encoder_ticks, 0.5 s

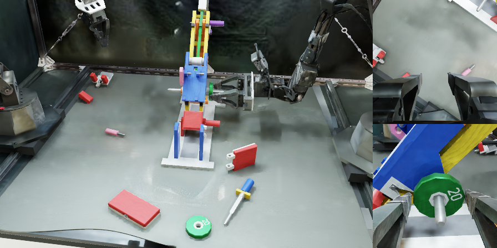R joints -35 26 53 -36 -80 5, 139 -51 101, 0 100 -2, 100 0 0, 53. L joints 31 -30 31 3 73 -5, 146 256 232, 15 -21 -97, -83 -56 0, 35. Camera -745 -87 587, 82 11 -56, 13 -99 0
1645,2339,2654,1635,1143,2106,53,2395,1711,2396,2087,2878,1991,35

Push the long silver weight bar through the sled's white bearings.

1645,2339,2654,1634,1143,2108,67,2395,1711,2396,2087,2878,1991,36
